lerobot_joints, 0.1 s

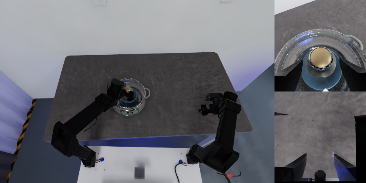R joints -31 67 60 -59 -15 -31, 250 -405 162, 42 2 -91, 4 -100 0, 54. L joints -31 84 64 -15 -3 1, 386 86 188, 68 -39 -63, -49 -87 0, 69. Camera -122 46 986, 53 -3 -85, -3 -100 2
{"right_j1.pos": -31.5, "right_j2.pos": 67.3, "right_j3.pos": 60.3, "right_j4.pos": -59.4, "right_j5.pos": -15.0, "right_j6.pos": -31.0, "right_grip.pos": 59, "left_j1.pos": -30.6, "left_j2.pos": 83.6, "left_j3.pos": 63.8, "left_j4.pos": -15.5, "left_j5.pos": -3.1, "left_j6.pos": 1.0, "left_grip.pos": 76}

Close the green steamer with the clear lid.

{"right_j1.pos": -31.5, "right_j2.pos": 67.3, "right_j3.pos": 60.3, "right_j4.pos": -59.4, "right_j5.pos": -15.0, "right_j6.pos": -31.0, "right_grip.pos": 60, "left_j1.pos": -31.4, "left_j2.pos": 73.5, "left_j3.pos": 63.0, "left_j4.pos": -24.5, "left_j5.pos": -4.0, "left_j6.pos": 0.5, "left_grip.pos": 78}
